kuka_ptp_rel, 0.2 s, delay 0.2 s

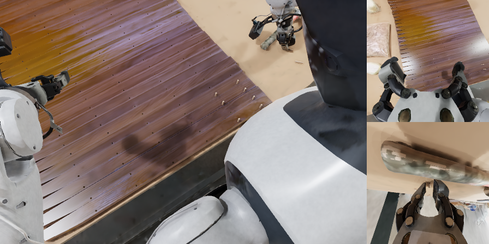R joints 26 -47 -58 -66 18 -20 76, 393 -471 12, -32 -20 -92, 54 -84 0, 17. L joints 67 -22 -108 -122 11 12 -75, 453 348 341, 77 -21 -60, -26 -97 1, 120. Camera 10 274 807, 37 -26 -89, -56 -83 1

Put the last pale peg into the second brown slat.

R: PTP_REL {A1 0.15, A2 0.24, A3 -0.16, A4 -0.23, A5 -0.12, A6 -0.01, A7 -0.11}
R: GRIP(11.0)
